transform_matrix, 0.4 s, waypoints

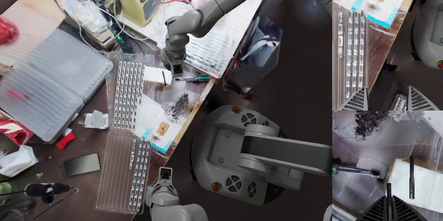R 559 -209 81, 5 -4 -100, 90 44 3, 6. L 449 298 171, 7 -7 -99, -98 -19 -6, 59. Camera 448 220 1153, 7 -21 -97, -96 -29 0
right matrix: -0.442 0.895 0.055 0.559 0.895 0.444 -0.038 -0.209 -0.058 0.032 -0.998 0.081; gripper: 0.006
left matrix: 0.182 -0.981 0.071 0.449 -0.980 -0.187 -0.071 0.298 0.083 -0.056 -0.995 0.171; gripper: 0.059

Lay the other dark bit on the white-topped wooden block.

right matrix: -0.484 0.873 0.060 0.566 0.875 0.485 -0.003 -0.195 -0.031 0.051 -0.998 0.078; gripper: 0.000
left matrix: 0.181 -0.981 0.072 0.449 -0.980 -0.186 -0.071 0.298 0.083 -0.057 -0.995 0.171; gripper: 0.060
